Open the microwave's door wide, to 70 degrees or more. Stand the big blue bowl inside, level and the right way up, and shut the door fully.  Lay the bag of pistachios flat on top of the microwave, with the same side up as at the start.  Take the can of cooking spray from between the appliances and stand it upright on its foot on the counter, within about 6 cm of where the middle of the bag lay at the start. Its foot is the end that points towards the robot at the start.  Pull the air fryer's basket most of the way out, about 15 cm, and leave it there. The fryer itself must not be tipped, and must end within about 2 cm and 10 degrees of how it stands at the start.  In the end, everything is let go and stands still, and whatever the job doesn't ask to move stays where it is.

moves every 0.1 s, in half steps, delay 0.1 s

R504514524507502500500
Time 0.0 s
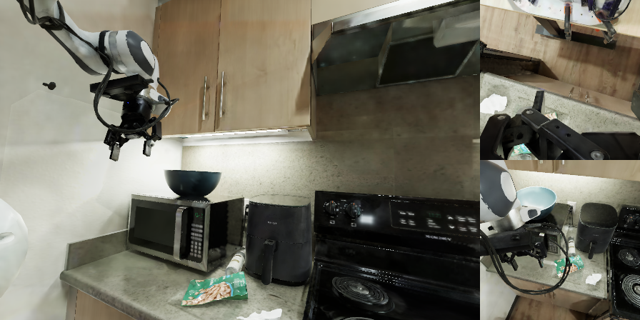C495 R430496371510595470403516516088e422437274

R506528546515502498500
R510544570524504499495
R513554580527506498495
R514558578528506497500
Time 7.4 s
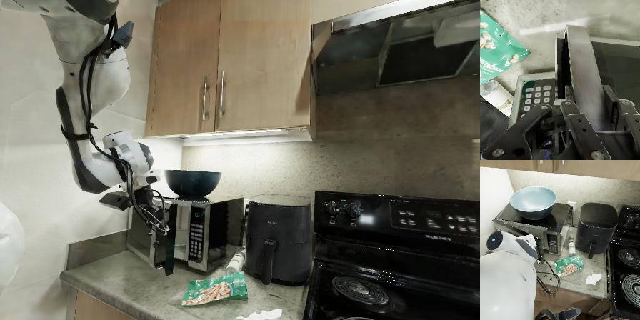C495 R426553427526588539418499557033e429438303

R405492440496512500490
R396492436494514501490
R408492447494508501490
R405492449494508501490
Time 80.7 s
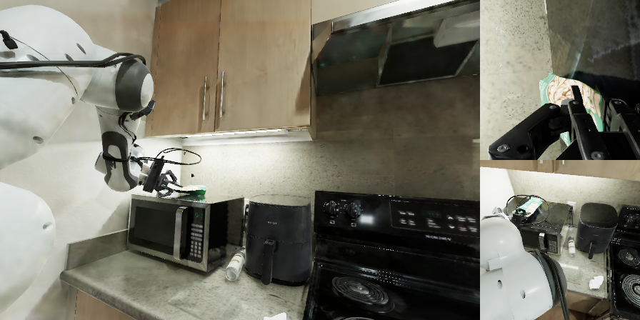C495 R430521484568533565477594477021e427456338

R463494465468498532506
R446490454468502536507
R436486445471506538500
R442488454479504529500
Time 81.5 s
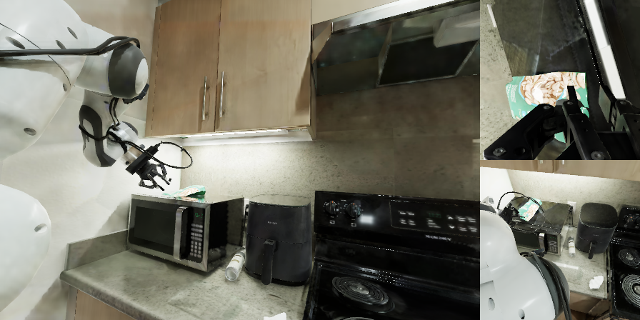C495 R416518470558565549448576462030e427451331

R503506421481516526507
R519510415484516525500
R534512405485518524500
R538514399486518522500
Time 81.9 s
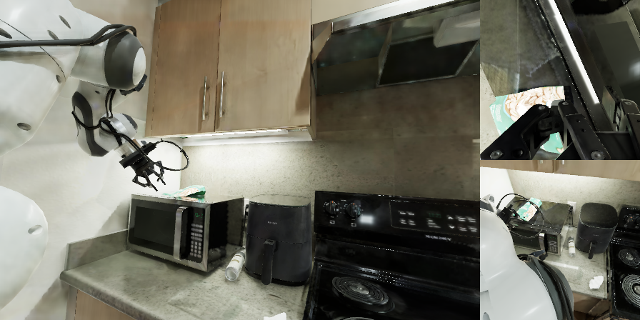C495 R415518461553576538434565462037e427448327

R541514394488518523500
R529510417492510516500
R528510418494510517508
R528514416494510520508
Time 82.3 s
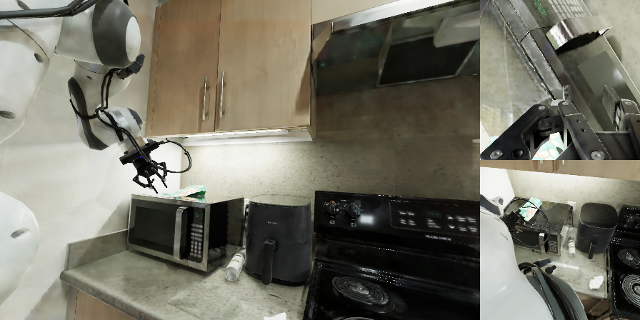C495 R421520449549583528424556466038e429444319

R534516410493514522506
R528510430496508517500
R534510432498508518500
R539512428498510522500
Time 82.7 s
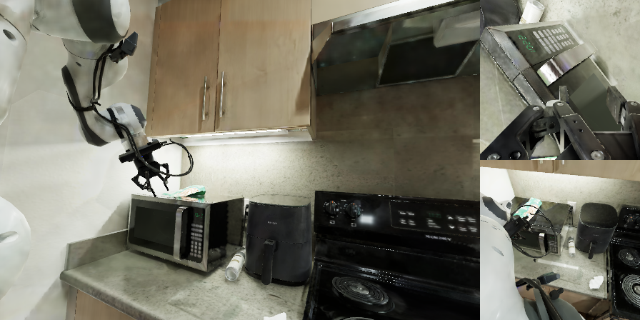C495 R426522438543588520417548470045e428440310

R546516420498514525500
R537508438500510519500
R546512446504508519509
R550518451508508521509
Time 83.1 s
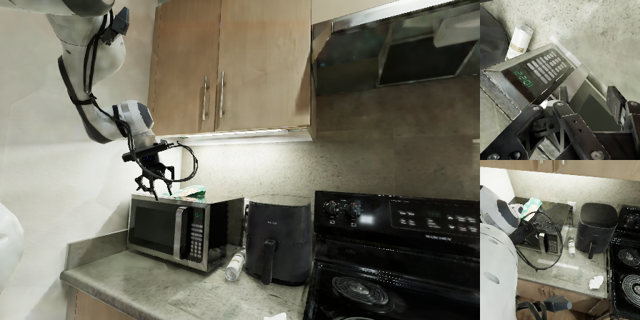C495 R433525428536592515411539477046e428438302

R563526450510508525506
R554518461509506520500
R557520470513504520500
R559522478518504521500
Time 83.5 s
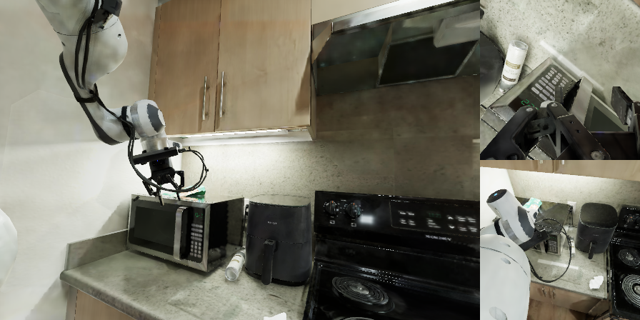C495 R442529422527595514406529483054e428437296

R569528480520506525500
R557520484515504517500
R561522486517504518508
R559522490519504519508
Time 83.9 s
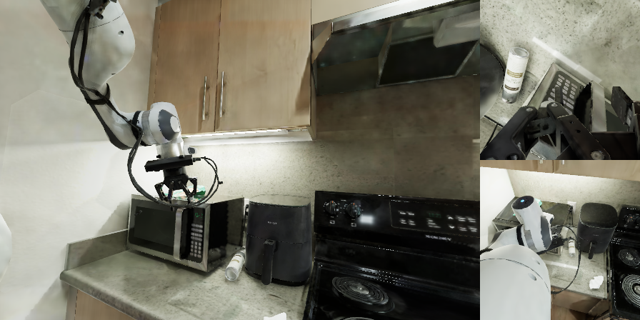C495 R452534419518596519403520489055e428436293

R569526489521504523506
R558518492516502515500
R562520492518504516500
R563522495520504517500
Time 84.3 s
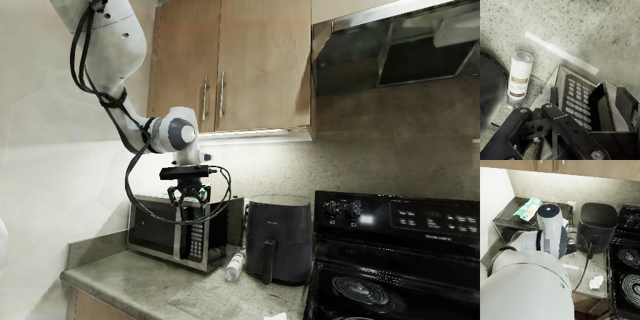C495 R463538417509596526401510494062e430436292

R573528494520506520500
R559522497516504515500
R561528501516504515508
R562534506518504516508
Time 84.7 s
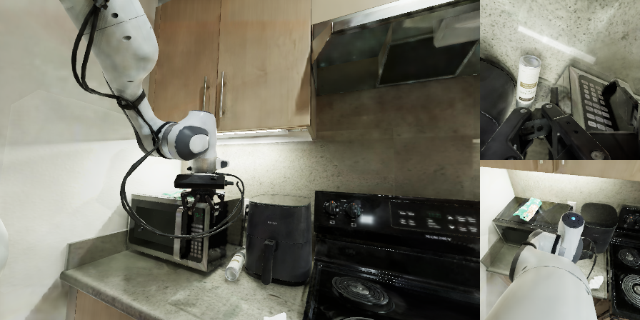C495 R473542414500594533400501499063e433436292

R573542508521506518506
R560536510516506512500
R558548518518508509500
R551556528521510508500
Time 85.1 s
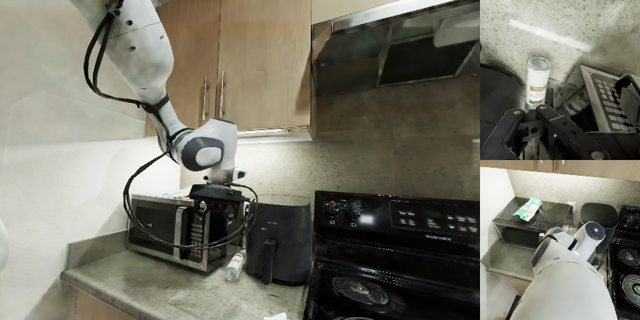C495 R481546413493592540400491502070e436437294

R554568534524510511500
R546558529517508506500
R541564536515510502500
R535568549518512502500
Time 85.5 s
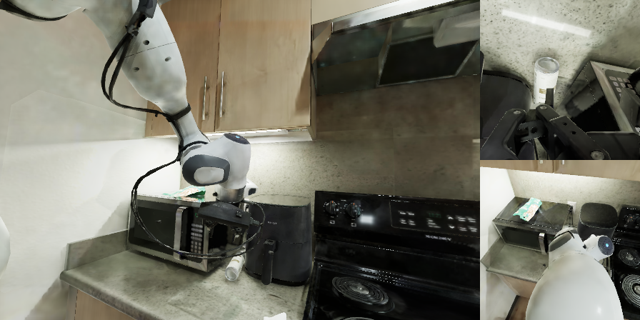C495 R488555414489586549402483507070e440438301

R534580555521514501500
R529566547515510498500
R528574549515512498495
R527570550515512498495
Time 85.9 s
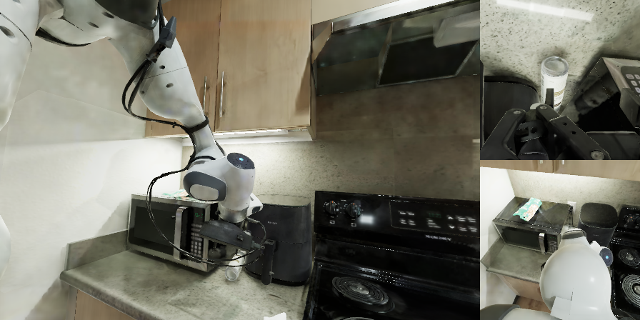C495 R491565418489581558403478513069e444442312

R528570549517512496500
R530566543514512497500
R528550534509508496500
R526542531508506495500
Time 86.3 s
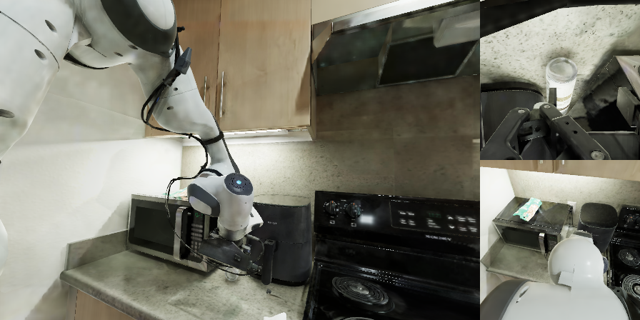C495 R492573422491576565405475516065e447445319

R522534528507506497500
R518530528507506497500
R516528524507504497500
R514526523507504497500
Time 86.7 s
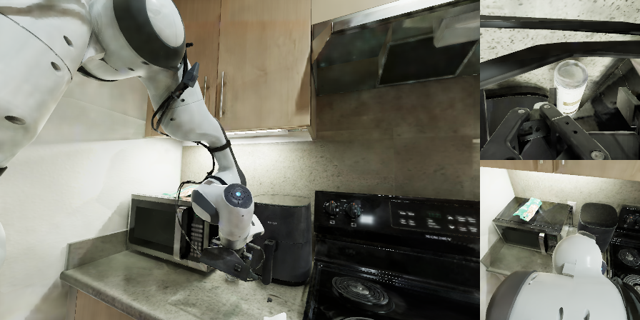C495 R495579425494574567405475520065e450449324

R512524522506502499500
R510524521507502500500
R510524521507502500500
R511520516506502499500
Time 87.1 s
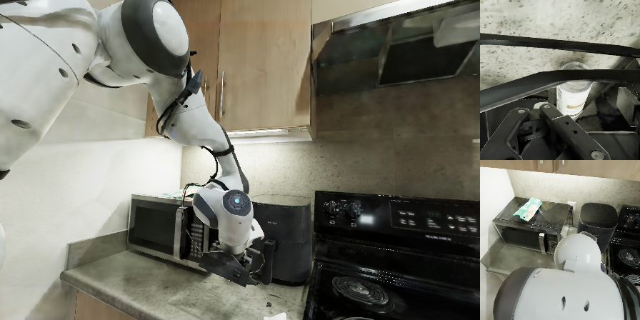C495 R495582426495572569406474521065e451451327

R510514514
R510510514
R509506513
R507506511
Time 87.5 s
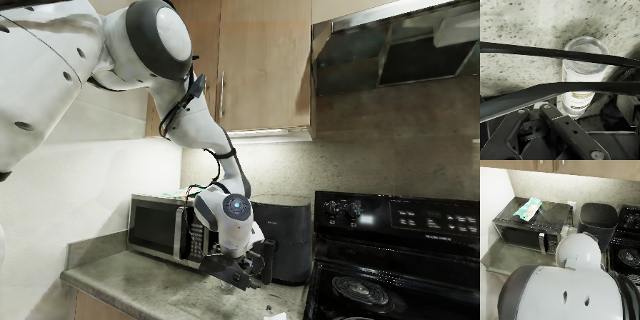C495 R496583427496572570406474522065e452452328

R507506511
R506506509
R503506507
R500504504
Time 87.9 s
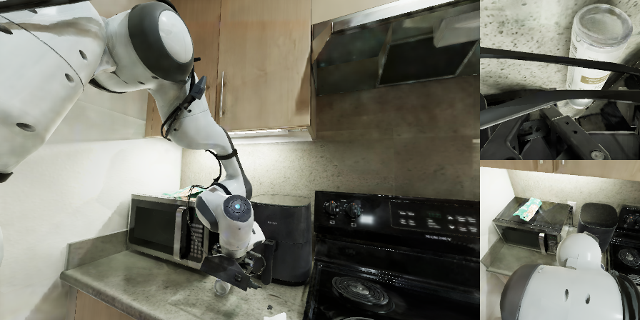C495 R496584428496571570406474521065e452452329

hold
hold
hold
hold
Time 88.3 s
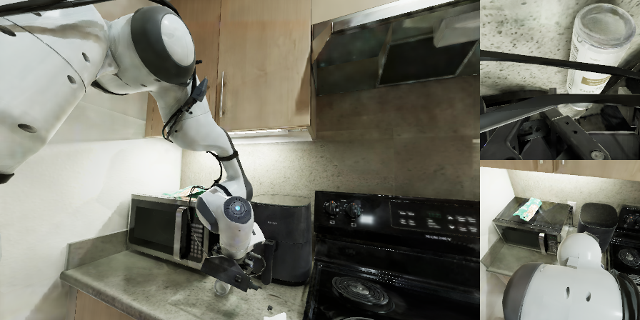C495 R496584429496571570406474521065e453453329

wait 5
R493504496494500494500
R487508494491498487500
R479516492485498479500
R470522491479498473500
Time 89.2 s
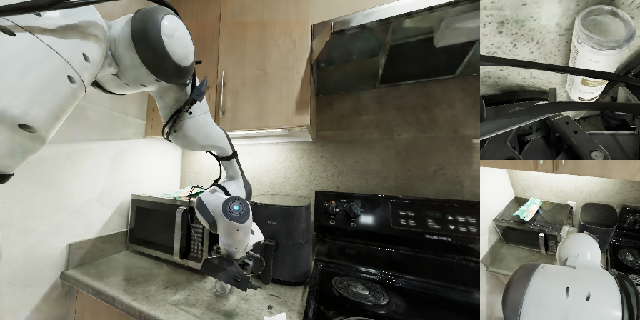C495 R496585428498572570405477521065e452453330

R469526492478498474505
R473530497481498478505
R487536499486498484500
R501538498490500489500
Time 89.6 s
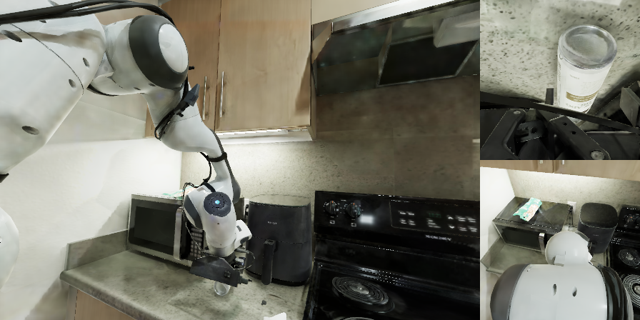C495 R490587427504577564403488521070e449453332

R513536499494502491500
R514526500494502494500
R512522503496500495500
R507520504
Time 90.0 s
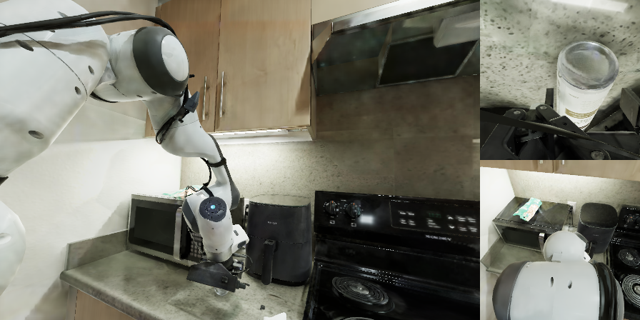C495 R490592427506578562403491521070e448455335

R505522503
R505522503
R504518505
R503512507
